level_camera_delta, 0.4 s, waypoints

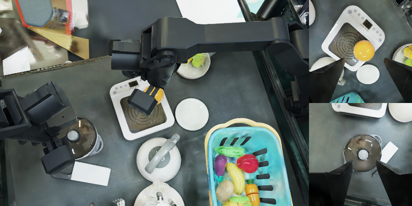R -220 644 132, 19 98 10, 48 -1 -88, 44. L 9 655 258, -8 100 2, 50 2 87, 78. Camera 781, 1 95 31, 100 -1 0

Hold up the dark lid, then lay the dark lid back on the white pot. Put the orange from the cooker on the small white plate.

R502511502500500500501 L498510501500500500501
